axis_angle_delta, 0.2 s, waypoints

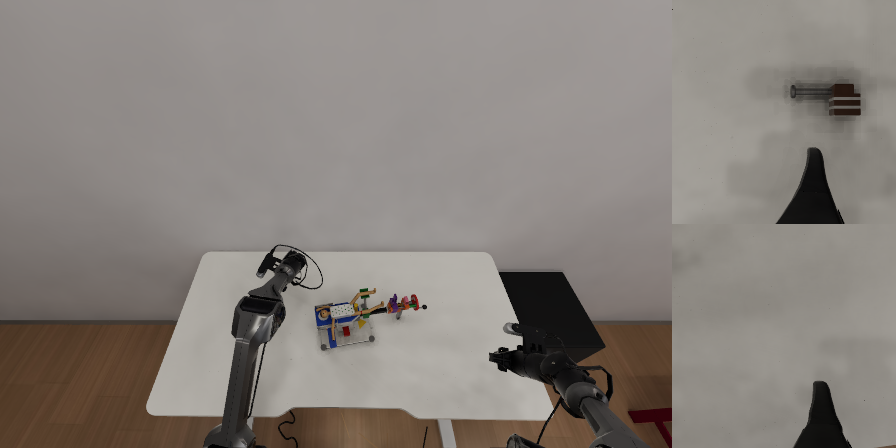R 220 -358 184, 41 0 -91, -16 -98 -7, 42. L 533 299 62, 27 34 -90, 93 -35 14, 50. Camera -49 76 1019, 67 2 -75, 1 -100 -2

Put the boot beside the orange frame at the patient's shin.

right position: 0.0 0.0 0.0; rotation: 0.28 0.78 0.56 0.3; gripper: 4.3
left position: 0.4 0.7 -0.1; rotation: 0.64 -0.76 -0.10 0.6; gripper: 5.0
